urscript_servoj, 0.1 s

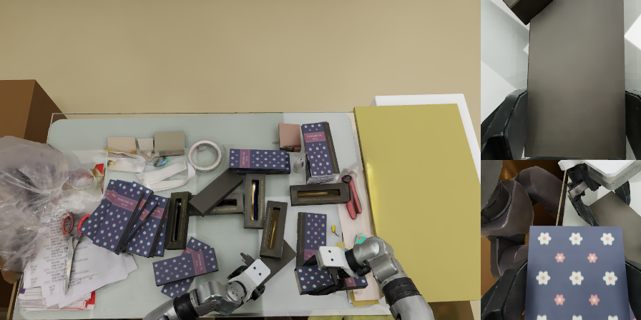R joints -34 -85 49 2 51 -5 80, 172 -166 148, -26 75 -61, 95 11 -28, 61. L joints -30 20 -55 -17 -58 64 37, 193 -43 13, 35 -44 -83, -79 -62 0, 56. Camera 77 8 1117, 38 -2 -92, -2 -100 1
servoj([-0.5949, -1.4757, 0.8470, 0.0416, 0.8826, -0.0866, 1.3894]) # right
rq_move(64) # right
servoj([-0.5174, 0.3482, -0.9531, -0.2928, -1.0048, 1.1209, 0.6426]) # left
rq_move(80) # left

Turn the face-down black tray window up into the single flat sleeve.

rq_move(80) # right
servoj([-0.5108, 0.3458, -0.9265, -0.3163, -1.0389, 1.1674, 0.6726]) # left
rq_move(92) # left
